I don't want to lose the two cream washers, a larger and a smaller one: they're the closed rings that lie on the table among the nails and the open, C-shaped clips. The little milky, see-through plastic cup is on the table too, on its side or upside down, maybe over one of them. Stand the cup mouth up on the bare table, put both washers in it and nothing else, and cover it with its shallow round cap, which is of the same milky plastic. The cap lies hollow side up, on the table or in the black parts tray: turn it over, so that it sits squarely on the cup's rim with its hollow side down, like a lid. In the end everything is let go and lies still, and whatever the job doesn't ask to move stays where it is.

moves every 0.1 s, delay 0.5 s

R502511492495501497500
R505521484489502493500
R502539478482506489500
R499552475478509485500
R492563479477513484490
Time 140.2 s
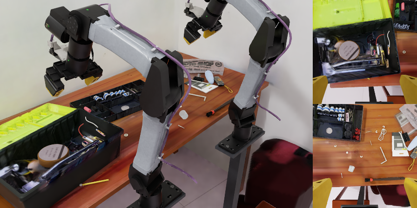C530 R535607549467587536572499570093 L435610454468589532572501570093

R488566485478515485490
R485567482476517486482
R483566478474517487487
R483567476474517486480
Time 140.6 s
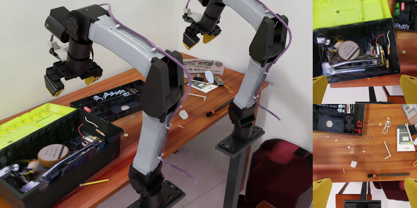C530 R533619543476595521573503568091 L435610454468589532572501570093

R484567474473517486486
R485561475476516487483
R487555476477515488490
R489542480482512491495
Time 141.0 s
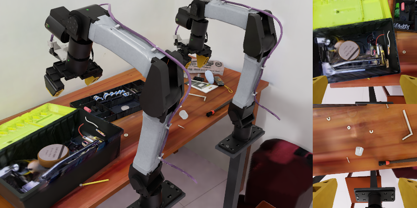C530 R530639538493600500581506559072 L435610454468589532572501570093

R492533483486510493500
R496519486491507496500
R498511488494504497500
R503505492497502496500
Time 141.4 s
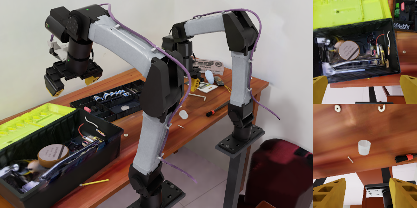C530 R526660531507597475589505545049 L435610454468589532572501570093

R508503495499500494500
R509502495498500493500
R509501494498500493500
R509501494497500494500
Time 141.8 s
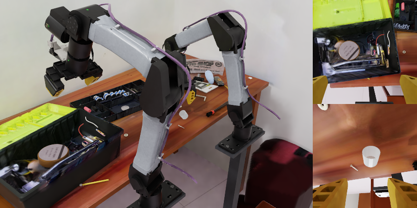C530 R523669530509594467592505539049 L435610454468589532572501570093

R509501494497500494500
R509501494497500494500
R509501493497500494500
R509501493497500494500
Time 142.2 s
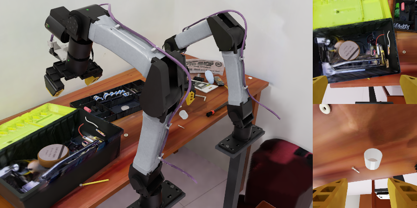C530 R523669530508594468592505538049 L435610454468589532572501570093

R509501494497500494500
R509501494497500494500
R509501494497500494500
R509501494497500494500
R509501494497500494500
R509500494498500494500
R508498494498500495500
R507498494498500496500
R506498494498500497500
R506498494498499497500
R506498494498499497500
R506497494498499497500
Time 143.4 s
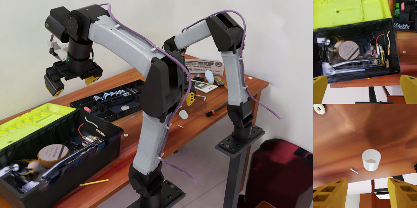C530 R523670530510594468592503538049 L435610454468589532572501570093

R506497494498499497500
R505497494497500497500
R505497494497500497500
R505498494497500497500
R505497494498500497500
R505497494498500498500
R505497494498499498500
R505497494498499498500
R505497494498499498500
R505497495498499498500
R506507497498499498500
R508517499498498499500
R507523500
R503525503
R499520506
R498517507501499502500
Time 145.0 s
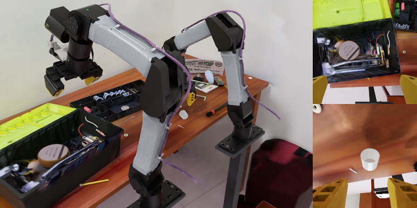C530 R524671529511594467593502538049 L435610454468589532572501570093

R499512506
R500509505
R499505502
R498503500501500501500
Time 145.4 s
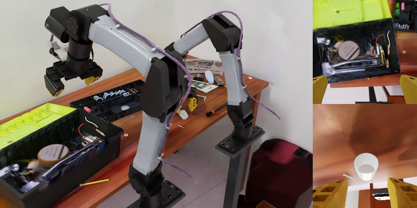C530 R526677528514592464592501539049 L435610454468589532572501570093

R499502500
hold
hold
hold
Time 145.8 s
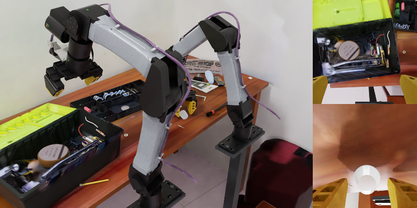C530 R525680529514593465592501539049 L435610454468589532572501570093

R500501501500500500495
R500501500500500500495
R500500500500500500494
R500500500500500500494
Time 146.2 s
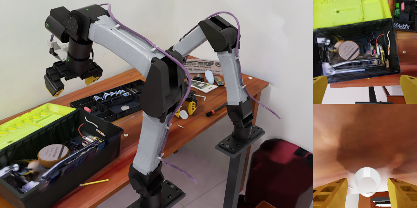C530 R525681529513593465592501539049 L435610454468589532572501570093

R501500500500500500494
R501500500500500500494
R501500500500500500494
R500500501500500500494
R500500501500500500494
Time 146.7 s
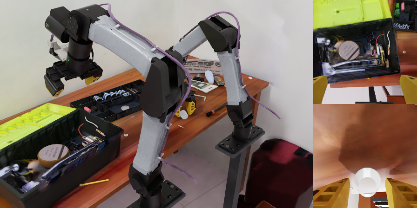C530 R525681529513593465592501539041 L435610454468589532572501570093

R500500500500500500494
R500500500500500500494
R500500501500500500494
R500500501500500500495
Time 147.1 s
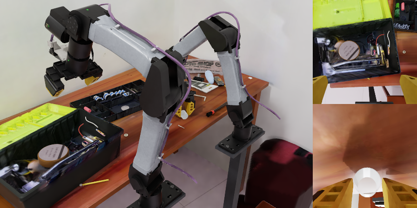C530 R525681529513593465592501539032 L435610454468589532572501570093

R500500500500500500495
R500482500501500501507
R500464500502500502500
R498448498504500503500
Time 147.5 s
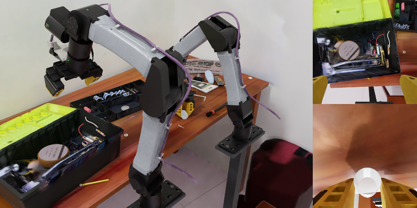C530 R525681529513593465592501539028 L435610454468589532572501570093

R496436497507499505500
R488447495513497510500
R482463491517495514500
R475479488521493517500
R470489489525493520500
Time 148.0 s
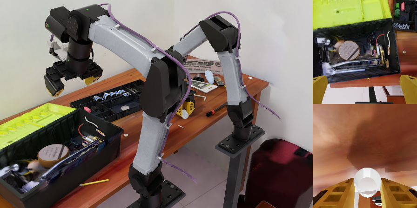C530 R525675529512594467592502538028 L435610454468589532572501570093

R463492493528493523500
R456491498531494526500
R452488502532495529500
R450487503533495530500
